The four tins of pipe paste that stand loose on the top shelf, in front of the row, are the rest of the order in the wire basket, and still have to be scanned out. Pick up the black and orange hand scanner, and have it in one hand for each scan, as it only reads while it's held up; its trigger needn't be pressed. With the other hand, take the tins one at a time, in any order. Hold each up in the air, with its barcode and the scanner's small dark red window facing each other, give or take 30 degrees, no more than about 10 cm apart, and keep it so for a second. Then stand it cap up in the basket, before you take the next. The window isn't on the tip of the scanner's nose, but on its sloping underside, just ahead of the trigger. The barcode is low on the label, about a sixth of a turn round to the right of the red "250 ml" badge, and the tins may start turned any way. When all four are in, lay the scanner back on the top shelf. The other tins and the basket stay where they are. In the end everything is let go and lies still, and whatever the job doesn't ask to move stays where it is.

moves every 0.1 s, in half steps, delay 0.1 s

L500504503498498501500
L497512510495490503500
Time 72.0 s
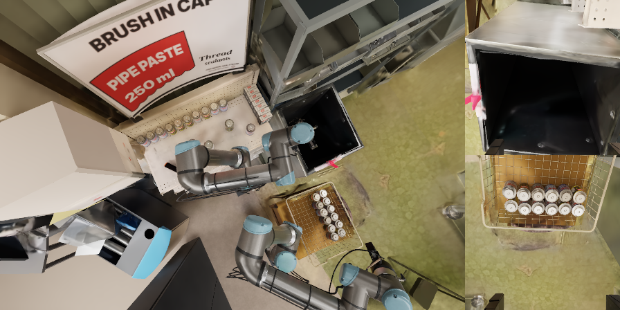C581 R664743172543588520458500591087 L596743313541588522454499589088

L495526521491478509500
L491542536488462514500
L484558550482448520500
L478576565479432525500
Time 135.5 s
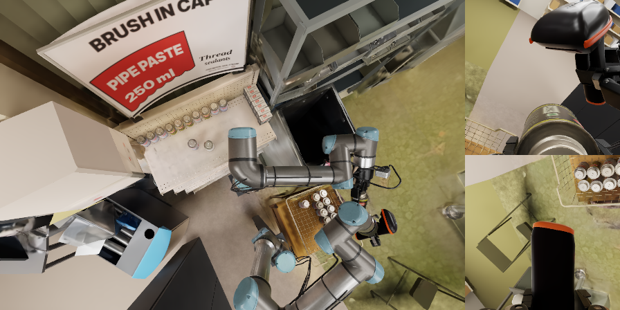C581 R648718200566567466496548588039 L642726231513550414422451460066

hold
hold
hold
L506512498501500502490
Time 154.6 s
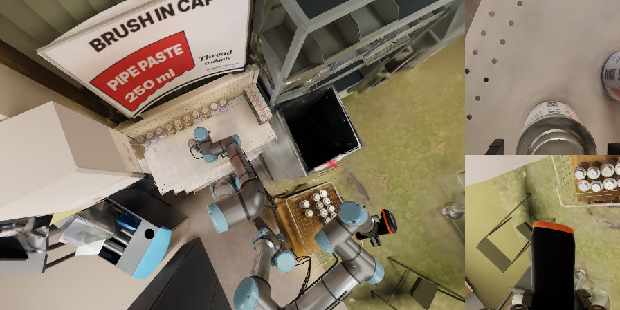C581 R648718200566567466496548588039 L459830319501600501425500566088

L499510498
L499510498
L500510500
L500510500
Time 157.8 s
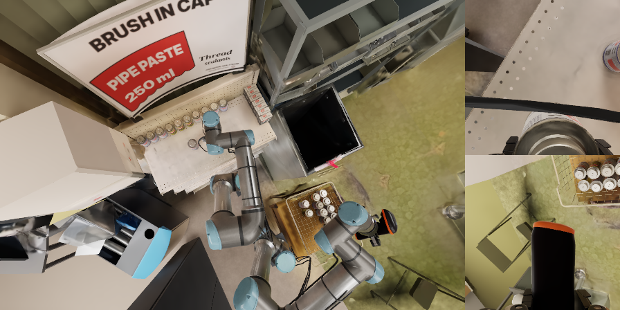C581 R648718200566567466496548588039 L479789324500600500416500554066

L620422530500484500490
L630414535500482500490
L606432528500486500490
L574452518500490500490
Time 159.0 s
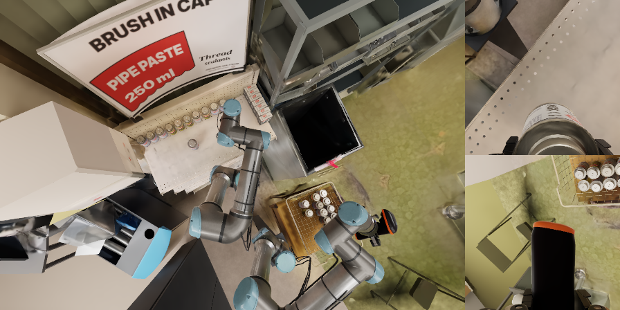C581 R648718200566567466496548588039 L501774330500600500410500545066

L497502500
hold
hold
L503502500
L511500505500498500490
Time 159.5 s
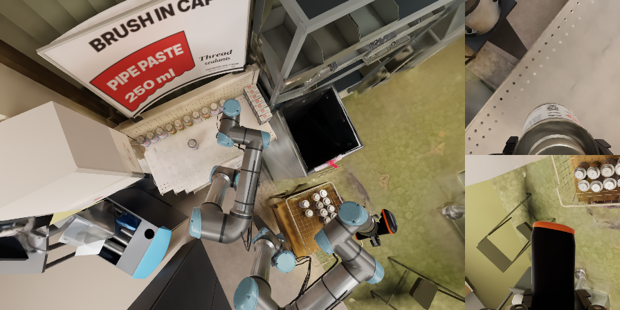C581 R648718200566567466496548588039 L500774330500600500411500545066

L523498508500494497490
L539494514500490493490
L558490520499488491490
L578486523498484487490
L597482526497480485490
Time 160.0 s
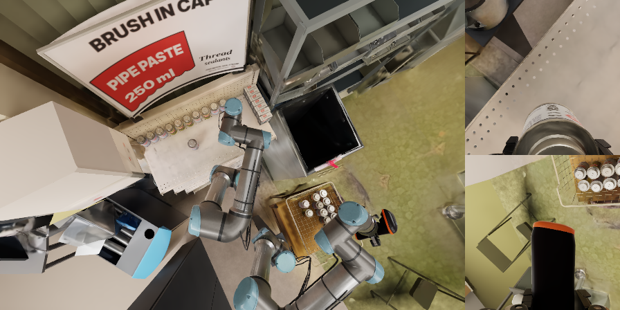C581 R648718200566567466496548588039 L504774331502600500409502542066

L615480526496478483490
L632478526493474480490
L648474522492472479490
L665470518488468477490
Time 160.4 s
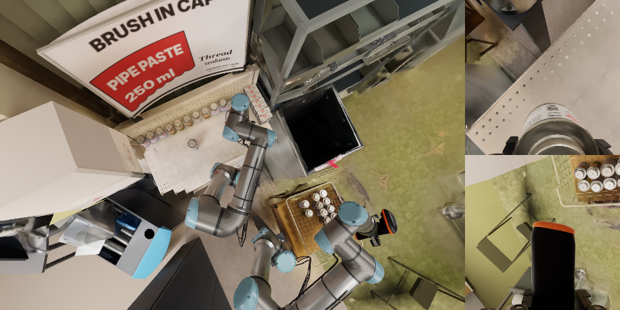C581 R648718200566567466496548588039 L517772334509600498406509533066

L679466510484466474490
L691462499480464475490
L703460488475464476490
L712456474469464478490
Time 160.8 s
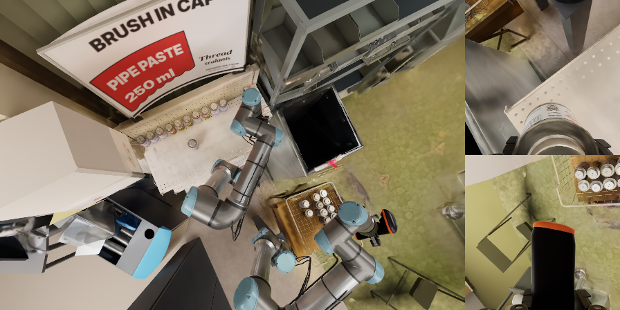C581 R648718200566567466496548588039 L538769336520598495404521519066

L718452458465464478490
L722448443460464482490
L725446426456464482490
L724442407452464488490
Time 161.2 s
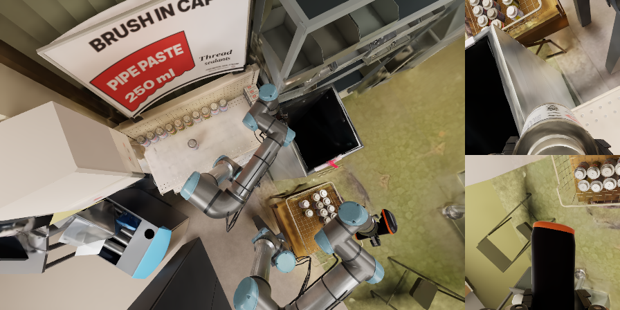C581 R648718200566567466496548588039 L564764332530594485405531501066

L720440392447464491490
L715438374443466496490
L706434358441468500490
L697432345439472507490
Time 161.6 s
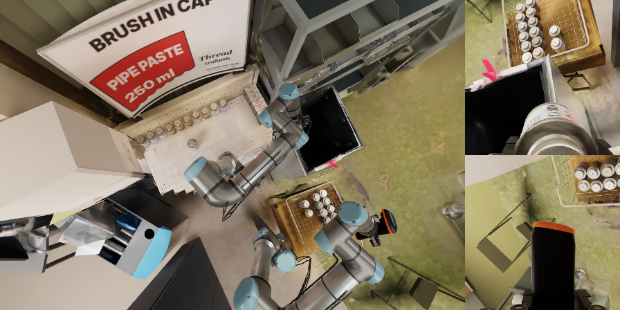C581 R648718200566567466496548588039 L590757320538588471408533480066

L685432332438474512490
L670430322438476517490
L656430313437480522490
L640430307440482526490
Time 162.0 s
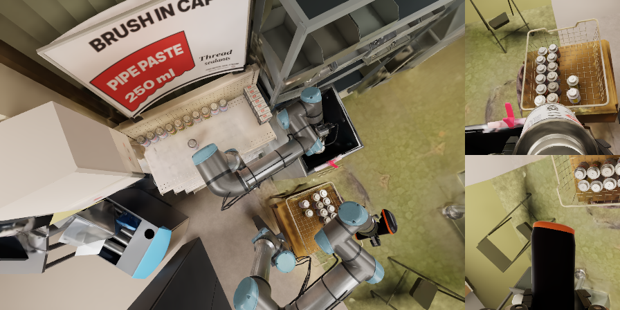C581 R648718200566567466496548588039 L613749301539580454410522462066

L623432304440484530490
L608432303443488533490
L593434306445490537490
L578436309449492539490
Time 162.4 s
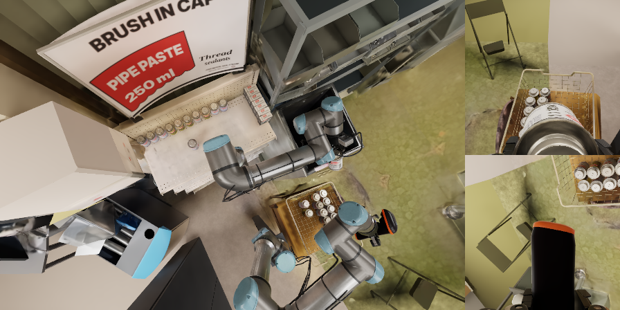C581 R648718200566567466496548588039 L629741278534570437412501453066

L564440317453494538490
L551442326459496539490
L540446339463498538490
L532450352467500536490
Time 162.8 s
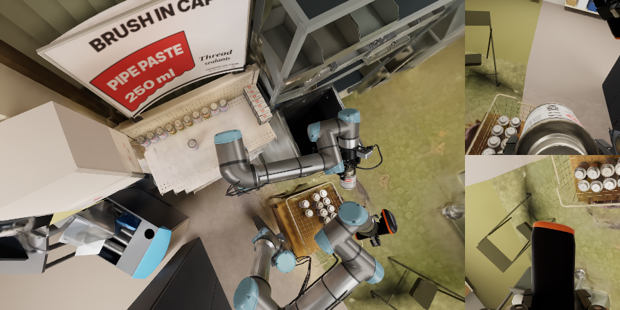C581 R648718200566567466496548588039 L638734256526561425415478453066

L524456368470502534490
L515462384475502530490
L511468401480502527490
L506474422485502520490
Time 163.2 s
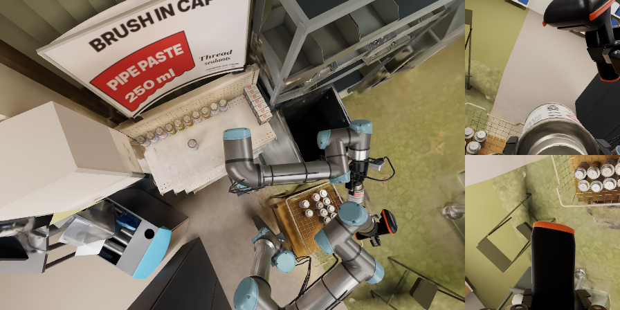C581 R648718200566567466496548588039 L641729238516553417420458457066

L504480443489502515490
L502486464493502510490
L500490480496500505490
L500492490
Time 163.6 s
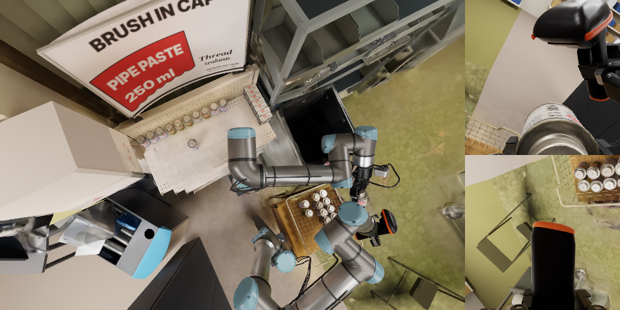C581 R648718200566567466496548588039 L641727232513551415422452460066

L501494494
L499496496
L500496497
hold
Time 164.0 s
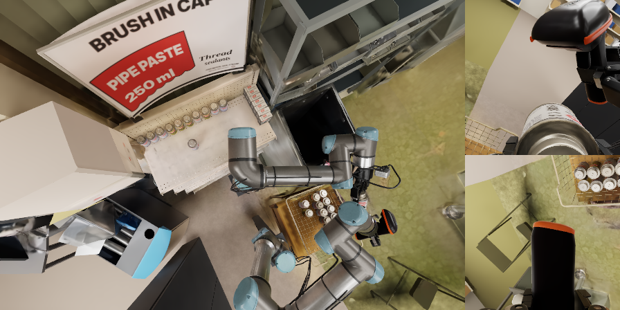C581 R648718200566567466496548588039 L642726232513550415423451460066

hold
hold
hold
hold
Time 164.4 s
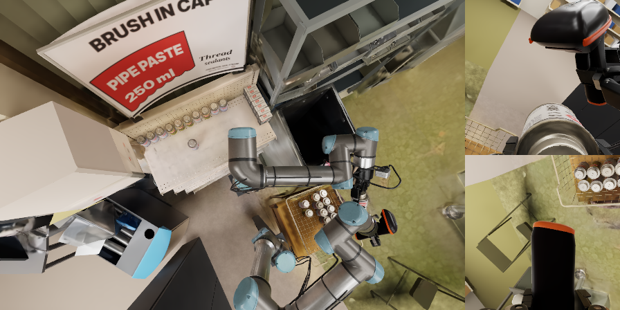C581 R648718200566567466496548588039 L642726231513550415423451460066

hold
hold
hold
hold
